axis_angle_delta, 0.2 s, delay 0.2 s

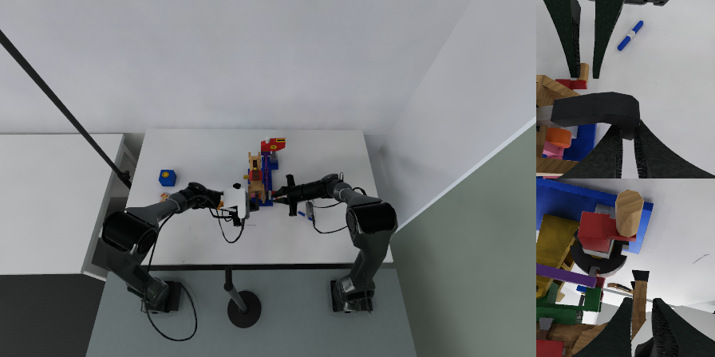R 308 -72 91, 8 80 -60, -97 -6 -22, 18. L 266 4 104, 11 -76 -64, -99 -7 -10, 12. Camera -120 -36 980, 50 -1 -87, 0 -100 1

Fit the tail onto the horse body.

right position: 0.0 -0.1 0.0; rotation: 0.57 0.82 -0.10 0.1; gripper: 1.6
left position: 0.7 0.0 0.2; rotation: 0.25 -0.62 0.75 0.8; gripper: 0.0
